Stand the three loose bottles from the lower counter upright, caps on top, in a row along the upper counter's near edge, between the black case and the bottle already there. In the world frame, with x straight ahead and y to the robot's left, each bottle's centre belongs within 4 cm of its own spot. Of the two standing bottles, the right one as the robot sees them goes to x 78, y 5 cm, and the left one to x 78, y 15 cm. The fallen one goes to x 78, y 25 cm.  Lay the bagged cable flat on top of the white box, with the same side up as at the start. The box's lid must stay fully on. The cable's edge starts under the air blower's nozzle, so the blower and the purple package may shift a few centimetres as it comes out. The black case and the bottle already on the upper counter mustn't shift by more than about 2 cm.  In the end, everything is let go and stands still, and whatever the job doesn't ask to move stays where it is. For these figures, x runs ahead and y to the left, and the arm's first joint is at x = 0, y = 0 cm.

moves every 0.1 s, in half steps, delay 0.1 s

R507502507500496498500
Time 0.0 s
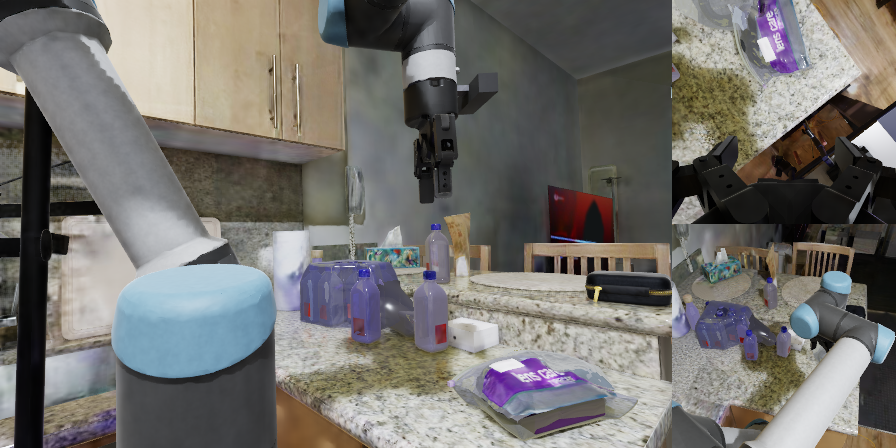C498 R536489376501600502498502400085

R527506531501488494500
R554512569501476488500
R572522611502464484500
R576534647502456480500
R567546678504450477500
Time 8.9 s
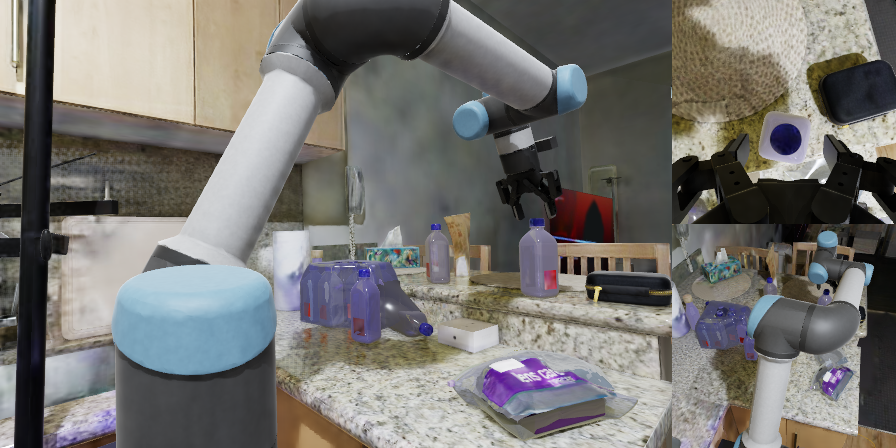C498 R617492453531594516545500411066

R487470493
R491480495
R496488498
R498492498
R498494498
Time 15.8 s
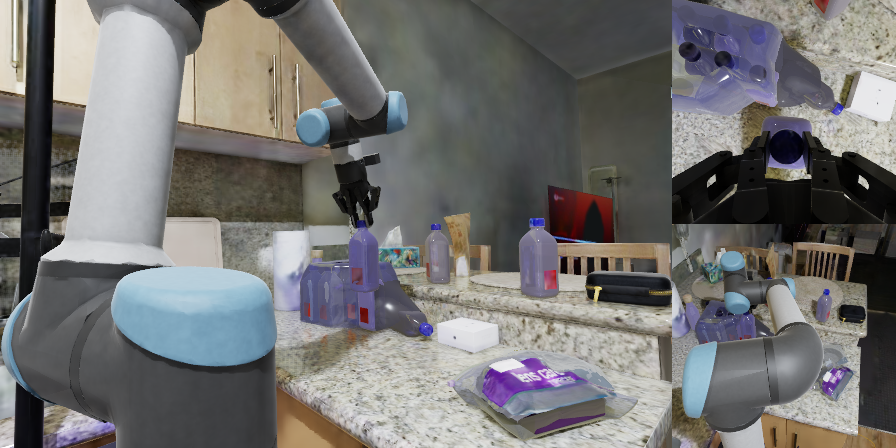C498 R518493475520594528581500441028

R660494533498498500490
R735496534498496500490
R782502519498494502490
R799510493
R784516468498496500490
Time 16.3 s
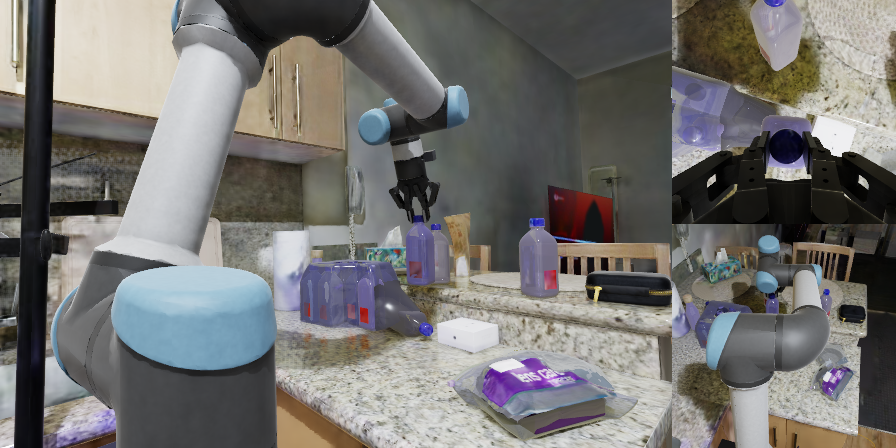C498 R563490480519594528583500444028

R737518455500496500490
R653518464
R568514481
R516512496
R500508500
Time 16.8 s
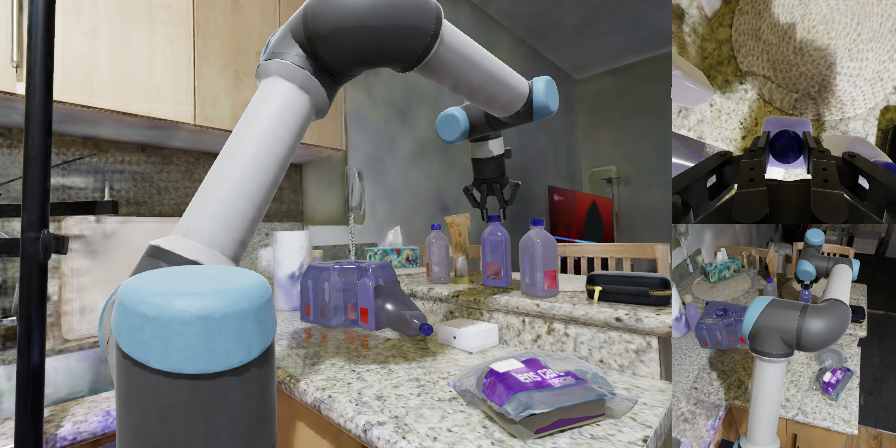C498 R602492474519594529584500445028

R500508500
R500508500
R500508500
R500506500
hold
hold
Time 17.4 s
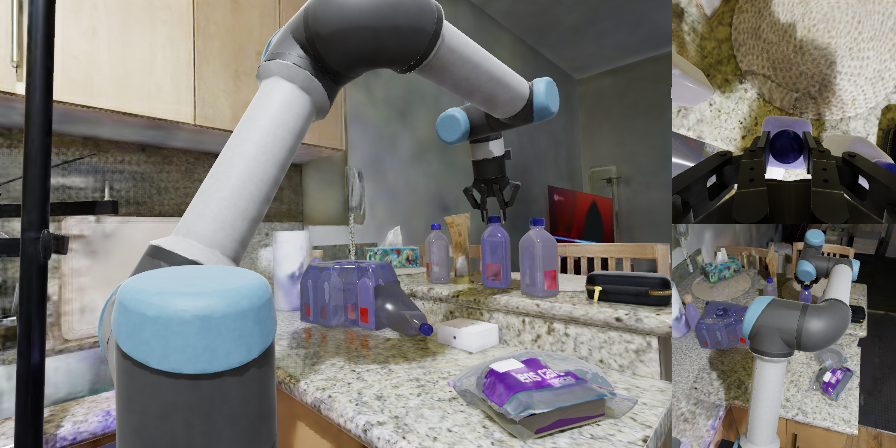C498 R602493474519594529584500445028

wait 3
R500506500
R500512500
R500516500
R500510500
R500504500
hold
hold
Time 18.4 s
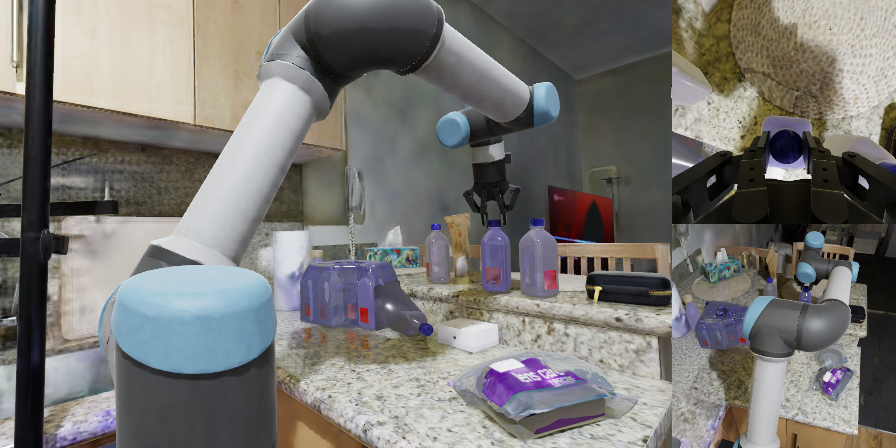C498 R602495474518594529584500445028

hold
R500500500500500498540
R500500500500500498540
R493494493500500500540
R486486485500500500540
R482480478500500500536
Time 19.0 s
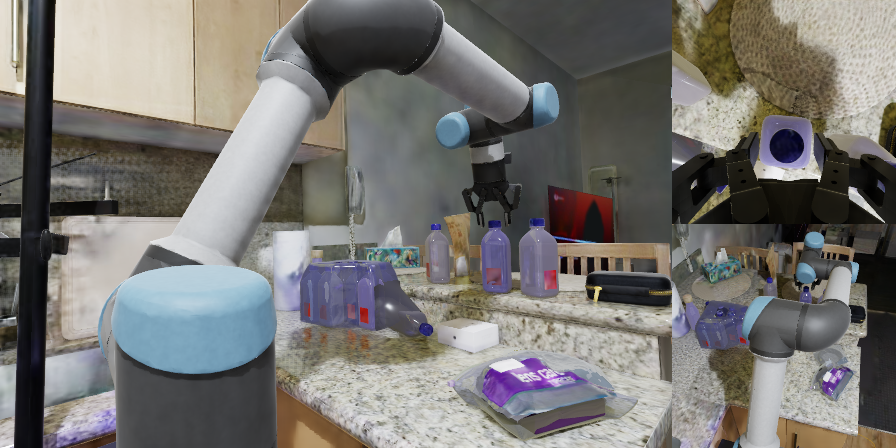C498 R602495473519594529584500445055

R482480478500500498524
R481480476500500498512
R481480476
R481480476
R486484483
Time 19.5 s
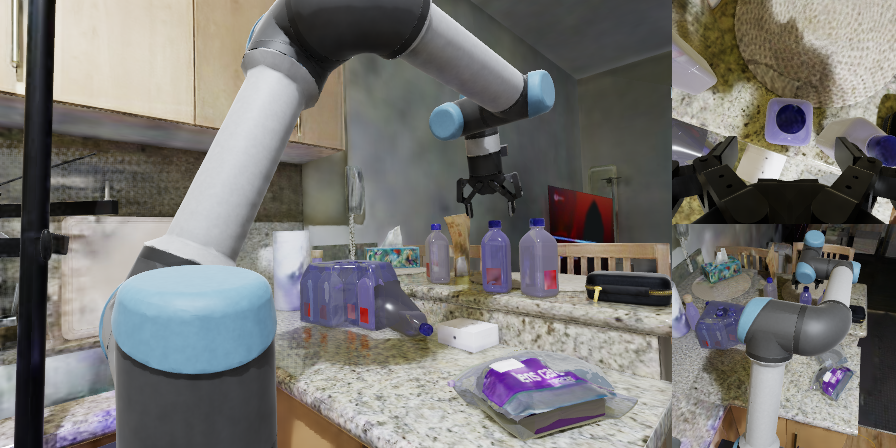C498 R598491469519594529584500446085

R486486483
R484484480
R481480476
R481480476
R481482476
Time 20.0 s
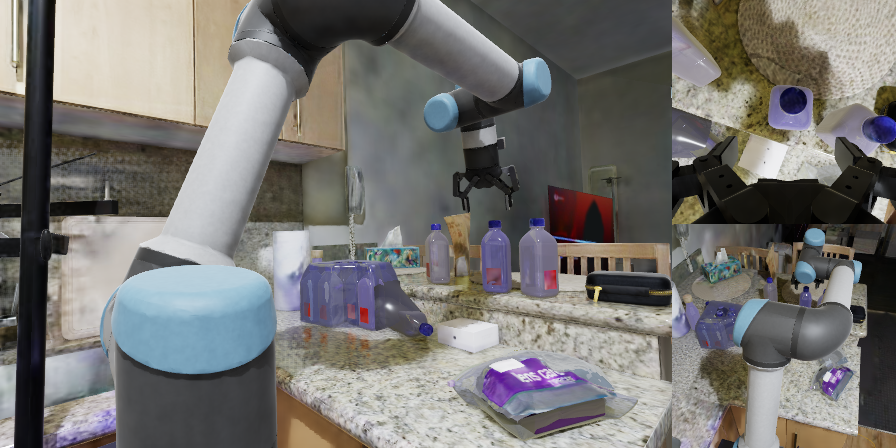C498 R594488465519594529584499445085

R479482476
R479480476
R486486483
R493492491
R498498496
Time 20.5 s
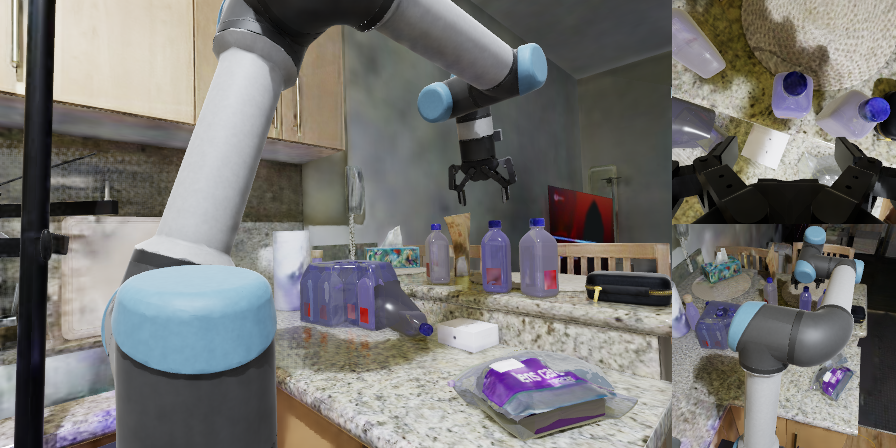C498 R591484461520594529584499445085

R498498496
R498498496
R498498496
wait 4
R496508504500496500500
R487534513500486502500
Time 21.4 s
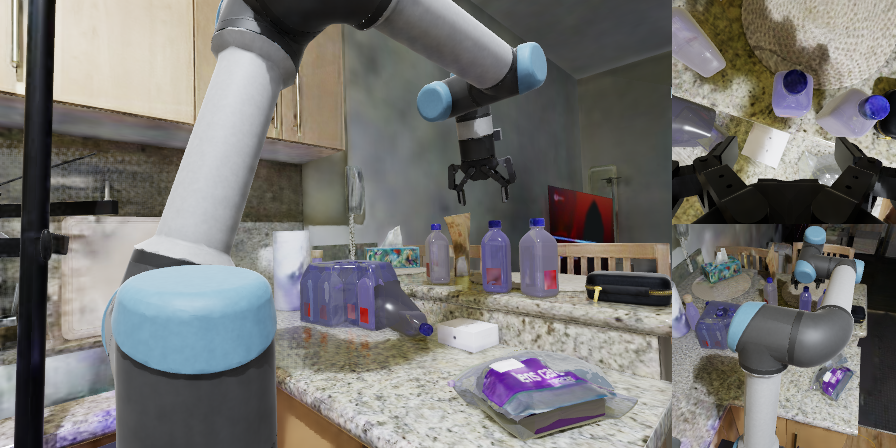C498 R590484460519594529584499446085

R473568527502472504500
R456604537504458504500
R436628543508446503500
R420644545510440501500
R408648540514436501500
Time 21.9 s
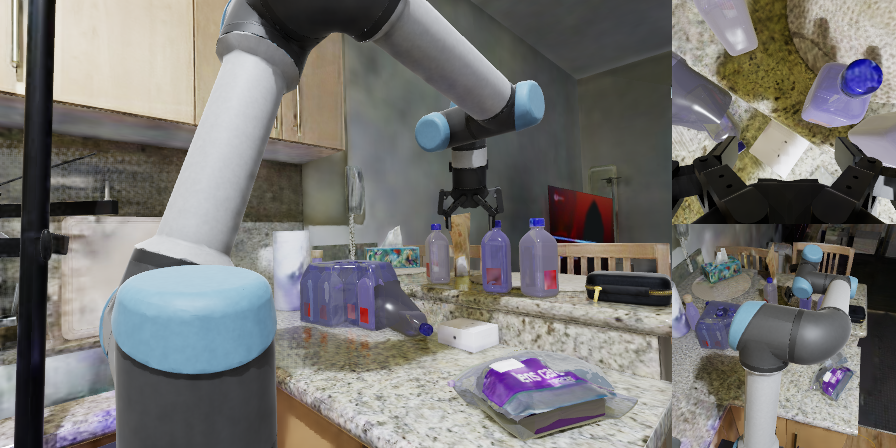C498 R581503466508593536596502472085

R399644533516436500500
R394632523518438500500
R397616515518446498500
R408596508516454498500
R426574504512464499500
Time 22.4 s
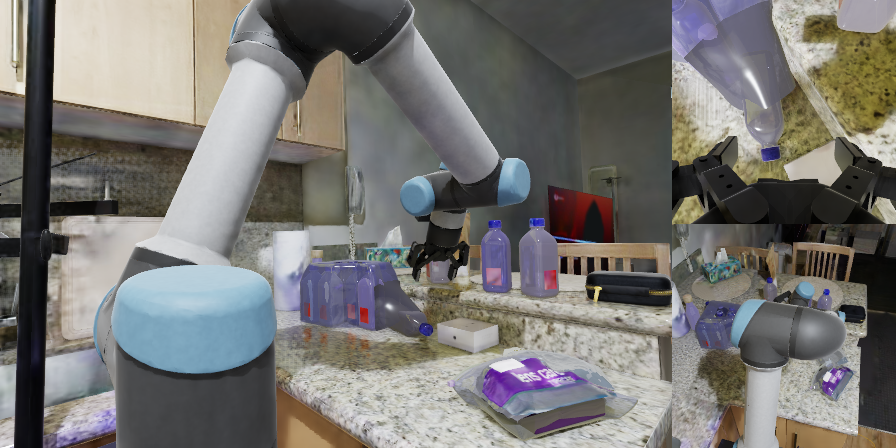C498 R559532472489587548598502519085

R452548503508476499500
R476524503504490500500
R492510503
R496506502
R496506502
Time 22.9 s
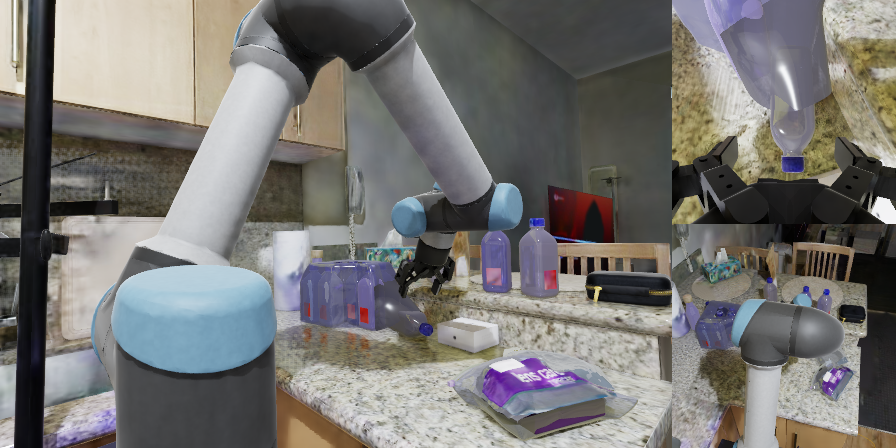C498 R551539472483585550595500532085

R496506502
R498504502
hold
hold
hold
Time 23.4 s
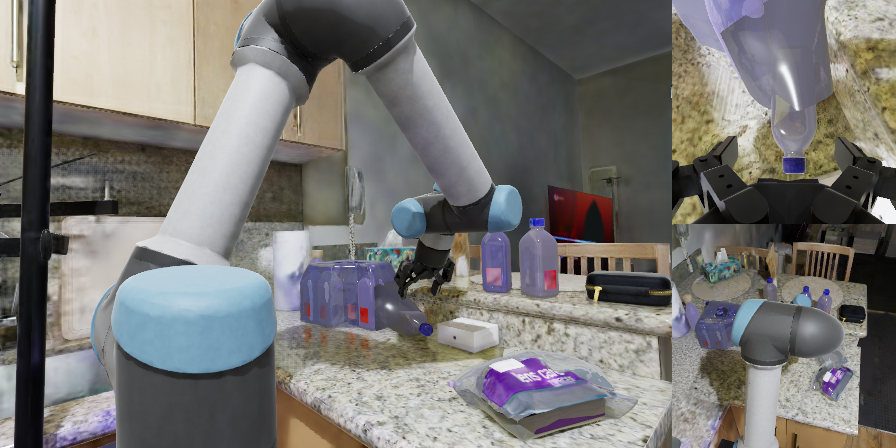C498 R550540472483585550595500532085

hold
R500524518
R498580555500496500500
R491634585
R486628578500494500500
R490570541
R499518510
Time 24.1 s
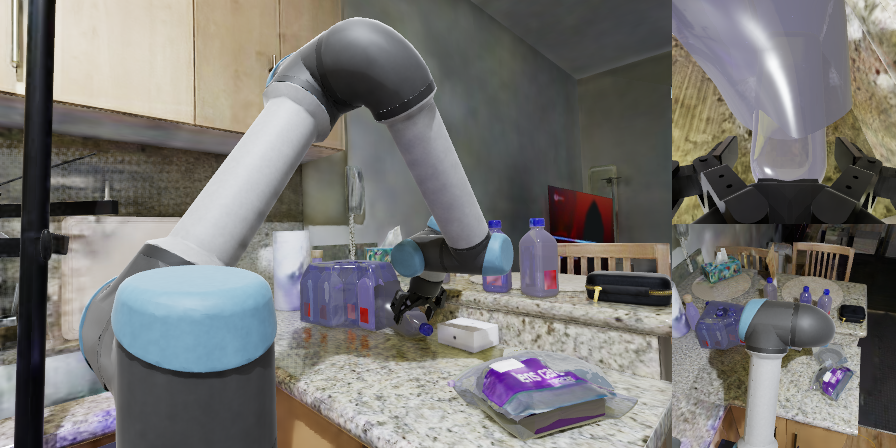C498 R549560485481585550594500535085

hold
hold
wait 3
R502498500500502500460
R502498500500502500460
R500498500500500500460
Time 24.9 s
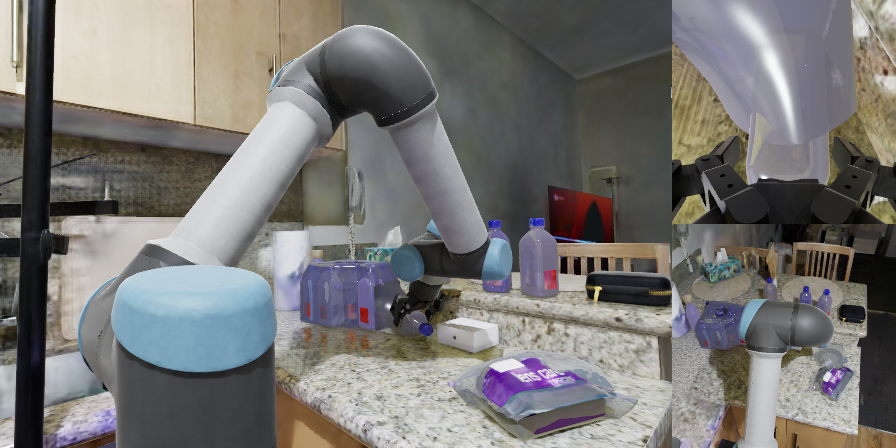C498 R548561486481585550594500535075

R500498500500500500460
R500498500500500500460
R500498500500500500460
R500498500500500500460
R500498500500500500460
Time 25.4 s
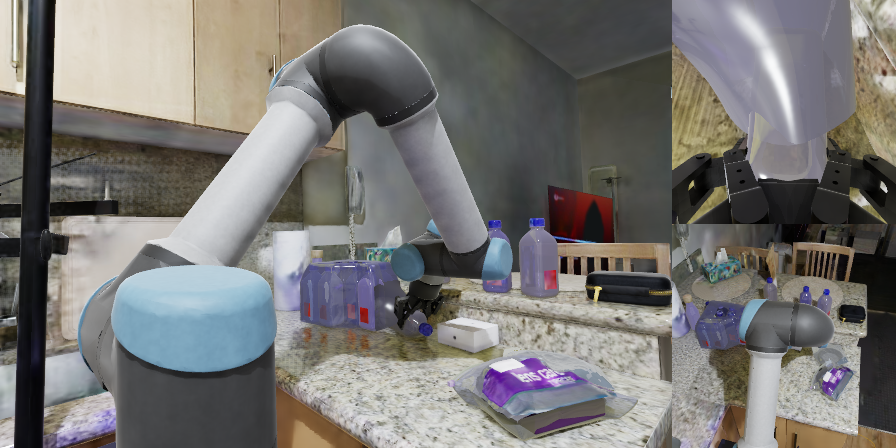C498 R549561486481585550594500535052

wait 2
R500492498500498496490
R501472494501490486490
R503444486501478470490
R504414477501468456490
R501392470500460444490
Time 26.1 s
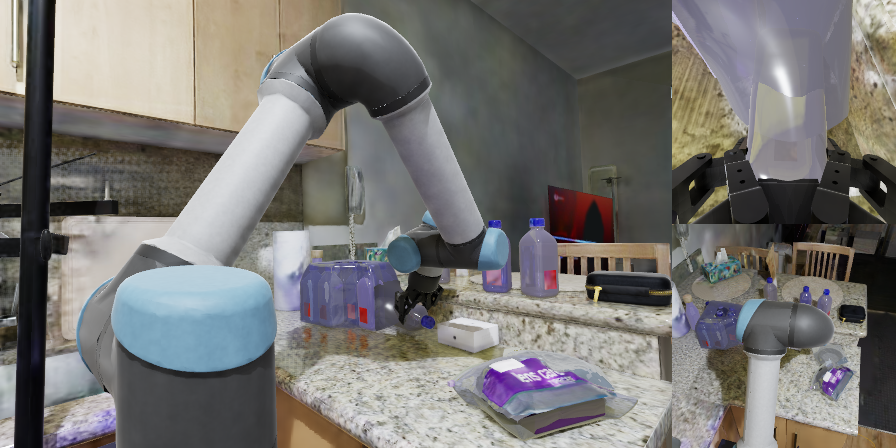C498 R549555484488587548590489543052

R500376464499454436490
R497366456497452432490
R495364448493452432490
R492366445489456435490
R490378447488460441490
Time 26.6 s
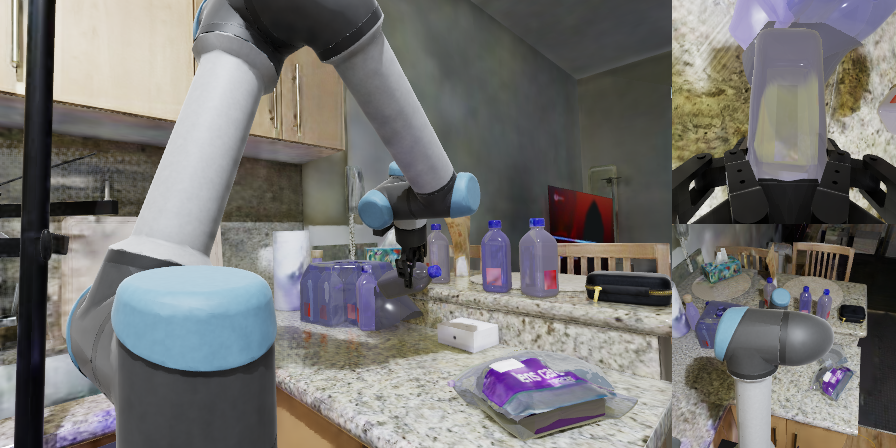C498 R549526473516588546553454571052

R491396451489468451490
R492420461492474463490
R493448475495484474490
R495476490499492488490
R496492498
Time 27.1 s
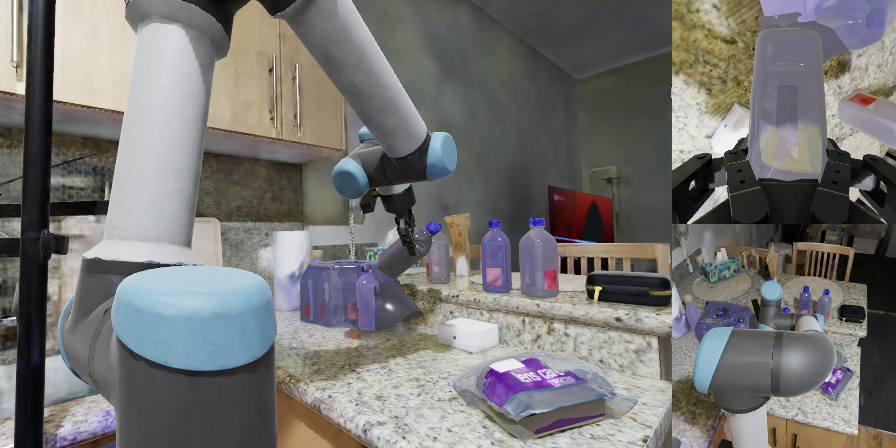C498 R548508464534583544521447582052

hold
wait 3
R507498505498498496490
R526496519495492486490
R552496539491484473490
R576496556486478459490
